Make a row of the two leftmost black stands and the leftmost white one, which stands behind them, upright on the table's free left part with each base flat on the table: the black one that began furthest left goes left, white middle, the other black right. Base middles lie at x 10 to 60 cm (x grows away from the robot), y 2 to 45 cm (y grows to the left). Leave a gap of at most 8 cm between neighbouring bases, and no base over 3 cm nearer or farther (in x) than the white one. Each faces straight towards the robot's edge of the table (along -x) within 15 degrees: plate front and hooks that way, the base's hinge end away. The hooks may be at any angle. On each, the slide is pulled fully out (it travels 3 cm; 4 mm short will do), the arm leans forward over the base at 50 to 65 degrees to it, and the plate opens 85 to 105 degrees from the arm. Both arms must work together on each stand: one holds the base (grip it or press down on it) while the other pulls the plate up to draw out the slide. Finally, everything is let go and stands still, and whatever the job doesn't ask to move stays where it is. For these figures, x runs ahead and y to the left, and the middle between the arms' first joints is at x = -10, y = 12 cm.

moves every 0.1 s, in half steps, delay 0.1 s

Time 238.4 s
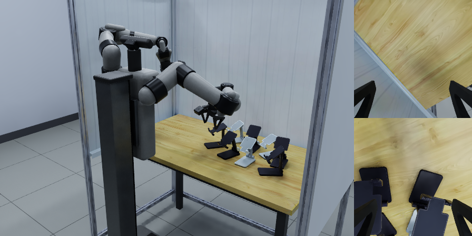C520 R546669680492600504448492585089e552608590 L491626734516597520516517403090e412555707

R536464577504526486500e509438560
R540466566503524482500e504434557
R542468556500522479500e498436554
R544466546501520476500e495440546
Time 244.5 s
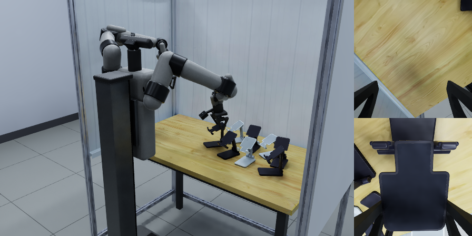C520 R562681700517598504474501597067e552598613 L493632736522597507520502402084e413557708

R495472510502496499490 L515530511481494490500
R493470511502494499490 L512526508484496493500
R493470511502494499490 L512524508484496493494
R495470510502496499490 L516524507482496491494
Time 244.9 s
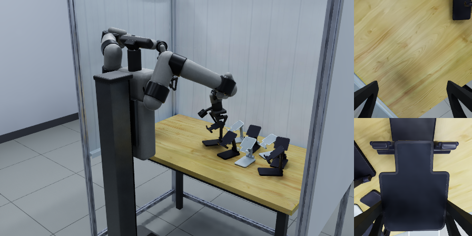C520 R560678700517599504472501596067e552597613 L496636738528596496523489403082e414560711

R492468509503494500490 L516528507479494491500
R494472508 L514524504482496491500
R492476512502494499490 L514524504484496490500
R483478514502490499490 L515526503482496491500
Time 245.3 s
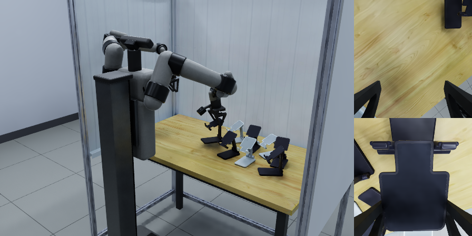C520 R559675701516599505469501595067e552595613 L499640739534593485525476406077e416564714

R476478518502486499490 L514530507481494490500
R480478517503490497490 L513524502485496492500
R479480518503490497490 L513524502484496493493
R479480518502488499490 L514524504482494491493
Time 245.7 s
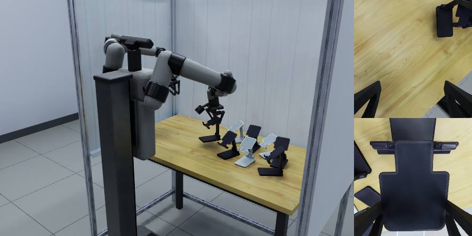C520 R555673703516599506463500593067e552595614 L502645739540588476527463411076e416569716

R477480519502486499490 L515530503480494488500
R482484516500488497490 L510526499484496493500
R483482514502490496490 L510524499484496493500
R480480517502488496490 L514522498481496490500
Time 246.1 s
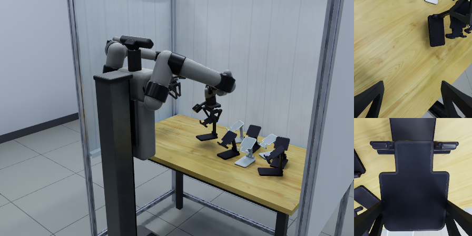C520 R551671705515599507457500590067e551595615 L504649740547582467527451417070e418573718

R474478519502486499490 L514530498478494490500
R482484516502488499490 L509526498485496494500
R482484516502488499490 L510524494485496492494
R480482517502488496490 L515522496483496489494
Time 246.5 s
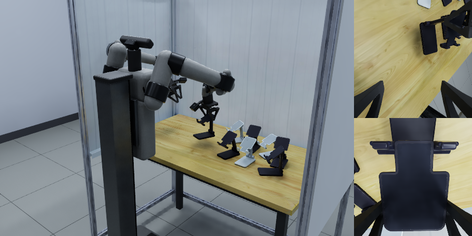C520 R547670707514599508450500587067e551594617 L506653740552575459527440425068e419578720

R477480519502486496490 L512530498478494490500
R483482514502490496490 L506526495485496494500
R483484514502490499490 L509524492486496493500
R482482516502488499490 L512522492481496490500
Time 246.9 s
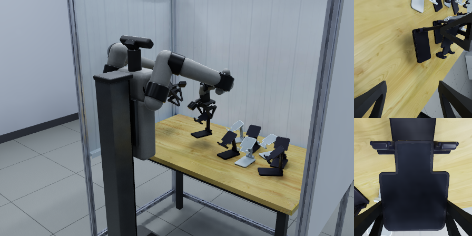C520 R543668710514599510444500583067e551594619 L507658739558567453525430433063e420583722

R477480519502486499490 L512528492477494488500
R486480517503492497490 L505526490484496493500
R486480517503492497490 L507524489486496493493
R484482516502490496490 L511522491484496490493
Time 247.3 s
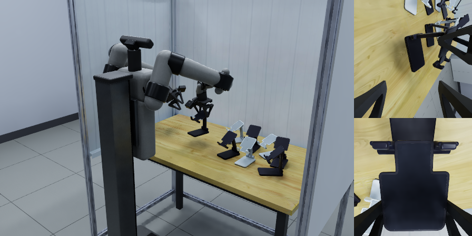C520 R539667712512599511438499579067e550594621 L509662738563557447523421443062e421589723

R477480519502486496490 L511524491480494488500
R486482517503490497490 L507526489484496493500
R489484515503492497490 L507524489484496493500
R493484514503494497490 L511520488481494490500
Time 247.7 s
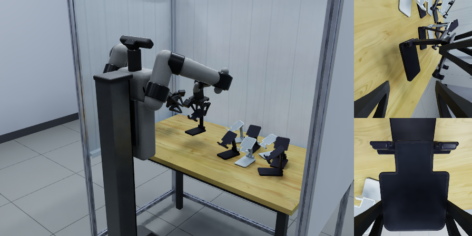C520 R534665714511599512433499574067e550594623 L510666736567548444520415452056e422593723

R489482515503492497490 L508526485480494488500
R493484514500492497490 L503528485484496493500
R493484514500494497490 L504524486484496493494
R493484514503494497490 L507520486482494491494
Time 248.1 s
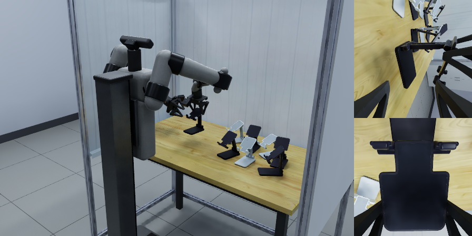C520 R532664715511599512429499571067e549594625 L511671734572535441516408464055e423600724

R489482515503492497490 L507524484481494490500
R489482515503492497490 L503526482482496491500
R492484515503494497490 L504522483485496492500
R501488510 L504516486488496492500
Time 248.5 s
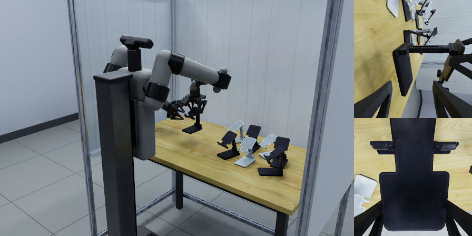C520 R529663716510599513426499568067e549594626 L512675731576524440511404476049e424605723

R502488509 L504518486486496493500
R502488509 L502518487486496493500
R502488509502498499490 L502514487489496493500
R504488507 L502512487490496495500
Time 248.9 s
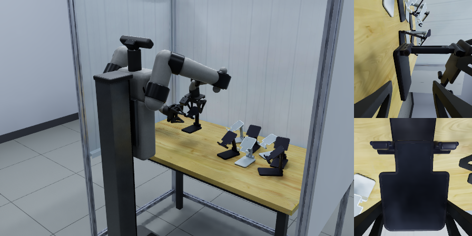C520 R528663717510599513426499567067e549594627 L512678729578516440507402484049e424610723

R504488507 L502508493495498497500
R501488507 L503506495493498495493
R501488507503498497490 L505506496493498495493
R500490506 L502510493493498498500
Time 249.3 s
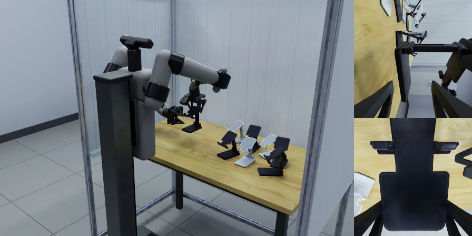C520 R528662717510599514425499566067e549594627 L512679727580511441505401489044e424612722

R498492504 L501512489493498498500
R500494506 L501508492493498495500
R500494506502498499490 L502508493493498495500
R498492504 L503508495495498497500
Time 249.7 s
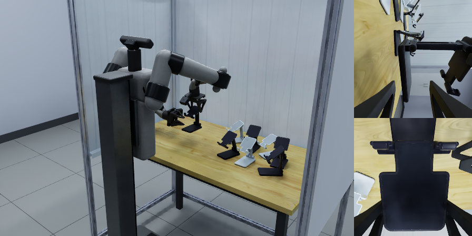C520 R528662718510598514425499566067e549594627 L512681726580507441503400493042e425614722

R497492505 L502508493495498497500
R500492506 L502508493495498497500
R500494506 L502510493495498497500
R501494504 L502508493495498497500
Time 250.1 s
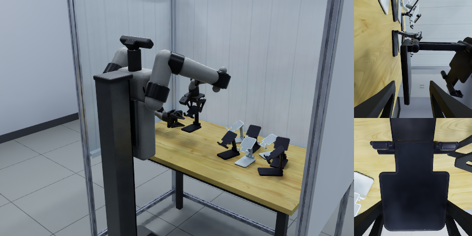C520 R528662718510598514425499566067e548594628 L512682725581503442502400497042e425616721

R501494504 L501508492495498497500
R501494504 L500508494495498497500
R500496503 L502506499
hold
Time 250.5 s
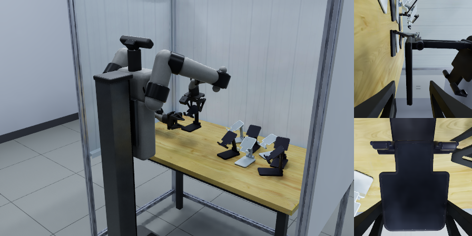C520 R528661718511598514425498566067e548594628 L512683723582500442500400500042e425618721

hold
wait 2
L509502489
L516504481
L517504480
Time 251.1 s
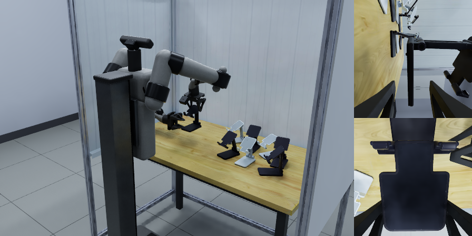C520 R528661718511598515425499566067e548594628 L513684723582500443500400500042e425619721

L520504478
L523504478
L526502475
L526500475
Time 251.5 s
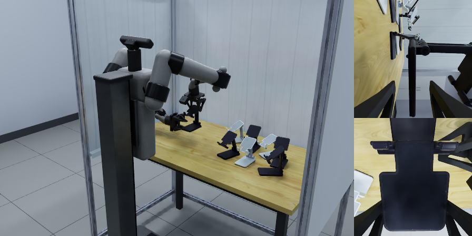C520 R528661718511598515425499566067e548594628 L517684720582500443500400500042e427620720

L522502479
L522502479
L524502479
L517500483
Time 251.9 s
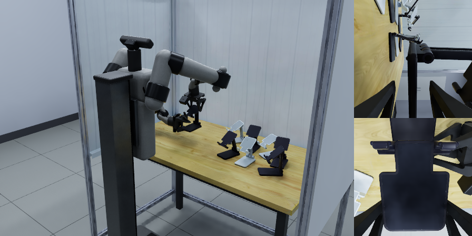C520 R528661718511598515425499566067e548594628 L521685717582500443500400500042e428621720

L509500489500502500460
L502502496500500500460
L500500497500500500474
L499500498500500500492
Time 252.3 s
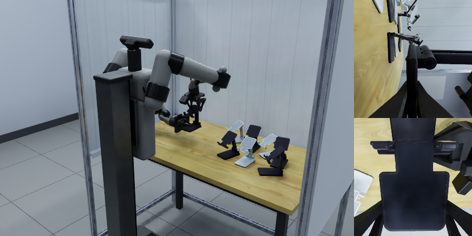C520 R528661718511598515425499566067e548594628 L523684715582499443499400500009e429622719

L499500498500500500492
L500500497500500500492
R494494492
R487488485
R486488486
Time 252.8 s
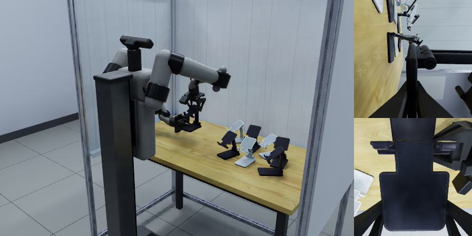C520 R528660718512598515425499566067e548593627 L523684715582499443499400500009e429622719

R481490484
R482492481498498501490
R478490480
R483490483
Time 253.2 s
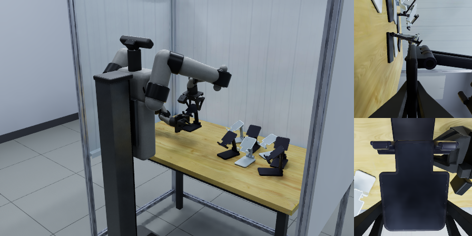C520 R526659716512598515425499566067e549592626 L523684715582499443499400500009e429622719

R480494483501498502490
R487498488
R487498488
R488498489
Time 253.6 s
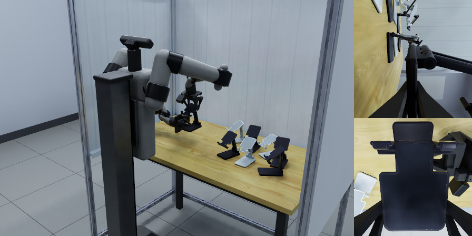C520 R524657714513598516424499565067e549591623 L523684715582499443499400500009e429622719

R487498488
R487500488
R487500488
R487500488e498486494
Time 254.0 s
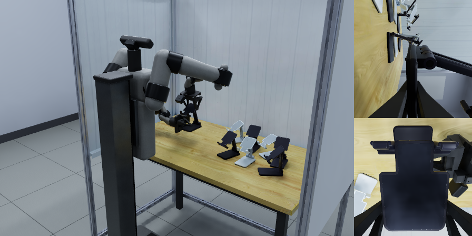C520 R523657712513598516424499565067e549590622 L523684715582499443499400500009e429622719

R487498488e498486494
R487498488
R488498489
R487502488
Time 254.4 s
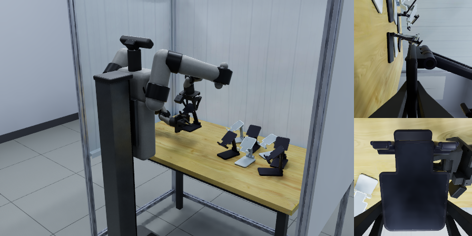C520 R522656711513598516424499565067e549588622 L523684715582499443499400500009e429622719

R487502488
R486502486
R486500486
R486500486
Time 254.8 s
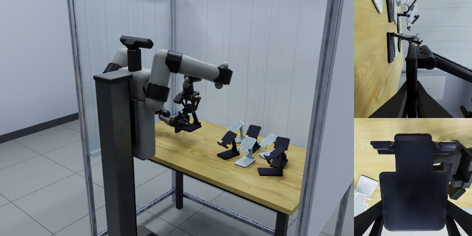C520 R520656710513598516424499565067e549588621 L523684715582499443499400500009e429622719

R488500489
R492500494
R490500495
R490500495
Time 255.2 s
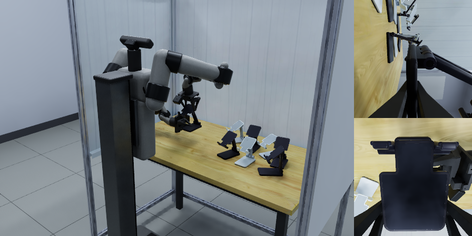C520 R520657709513598516424499565067e550588620 L523684715582499443499400500009e429622719

R490500495
R493498495
R493498498
R496498498
hold
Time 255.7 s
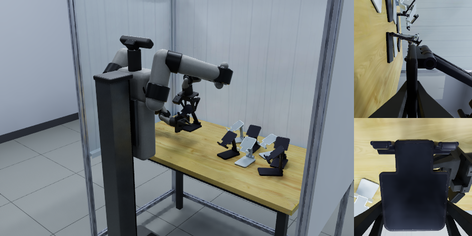C520 R519657708513598515424499565067e550588620 L523684714582499443499400501009e429622719

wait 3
L500502503500500500530
L500502503500500500530
L500502500500500500524
R511504504 L503496497499500498506
R508504504 L503496497
